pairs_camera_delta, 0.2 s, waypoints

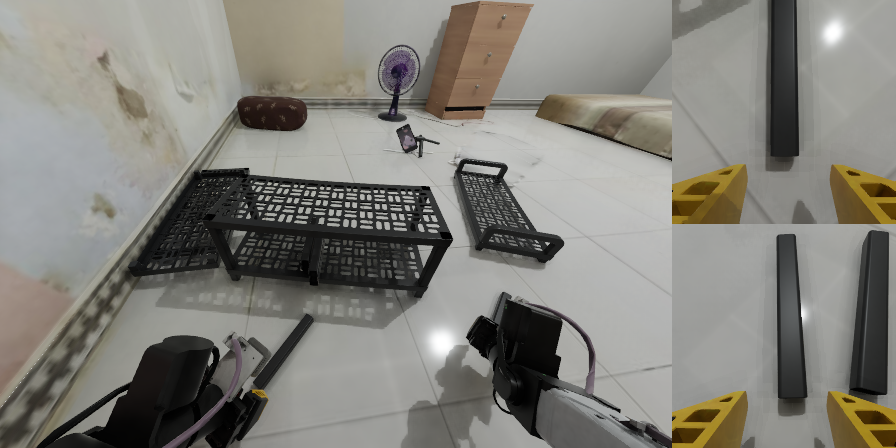R 351 248 476, 48 17 86, 73 47 -50, 45. L -160 296 396, 27 33 90, 84 38 -39, 46. Camera 547, 3 -76 -65

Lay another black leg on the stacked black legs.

R: position x=-6 y=+15 z=+1 rotation rx=-1.4 ry=-0.8 rz=+0.2 grip=+1 | L: position x=-4 y=+13 z=+4 rotation rx=-1.7 ry=-1.6 rz=+0.2
